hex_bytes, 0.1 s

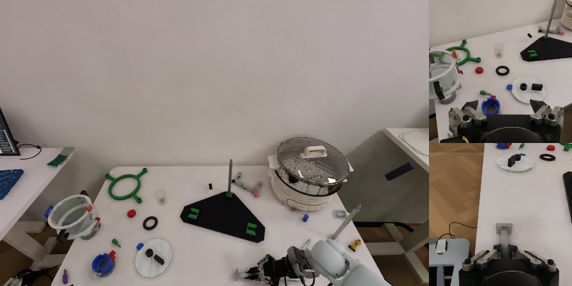R 106 823 242, -74 67 4, 6 0 100, 12. L -415 610 176, 31 65 70, 91 0 -41, 90. Camera 833, -1 65 76, 100 1 0

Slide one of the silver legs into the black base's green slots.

8187FB7ED800800800FFF800800800800800800000
